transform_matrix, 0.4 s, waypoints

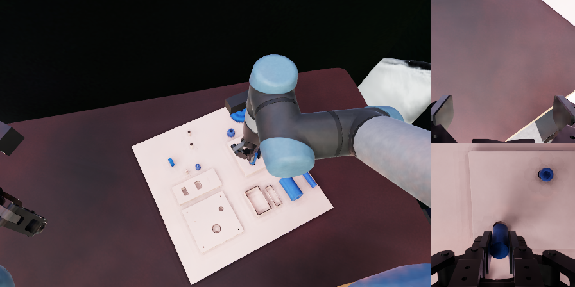R 457 -165 71, -1 0 -100, 25 -97 -1, 15. L 331 254 319, 3 -3 -100, -64 -77 0, 85. Camera 143 4 759, 46 -11 -88, -22 -98 0
right matrix: 0.968 0.252 -0.010 0.457 0.252 -0.968 0.004 -0.165 -0.008 -0.006 -1.000 0.071; gripper: 0.015
left matrix: 0.767 -0.641 0.033 0.331 -0.640 -0.768 -0.029 0.254 0.044 0.001 -0.999 0.319; gripper: 0.085

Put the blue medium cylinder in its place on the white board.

right matrix: 0.967 0.253 -0.004 0.365 0.253 -0.967 0.003 -0.070 -0.003 -0.004 -1.000 0.073; gripper: 0.000
